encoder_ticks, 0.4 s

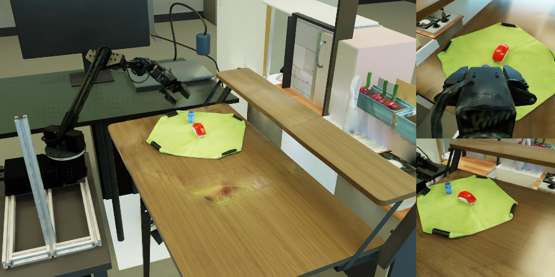R joints 50 54 -35 -58 97 117, 376 233 80, 43 -76 -48, -87 -49 0, 52. Camera 10 -995 637, 31 82 -49, 94 -35 -1
2613,2661,1646,1391,3155,3382,52

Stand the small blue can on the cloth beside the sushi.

done
